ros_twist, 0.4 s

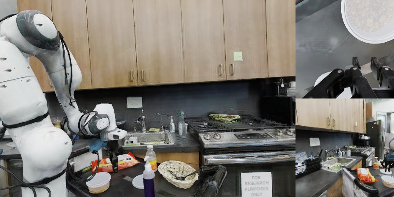R 330 73 82, 8 -1 -100, 48 87 3, 27. Camera -174 -537 459, 81 59 -3, 59 -81 -7

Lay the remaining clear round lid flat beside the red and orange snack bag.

twist: {linear: {x: 0.089, y: -0.244, z: -0.044}, angular: {x: 0.02, y: 0.07, z: -0.33}}
gripper: {position: 0.027}
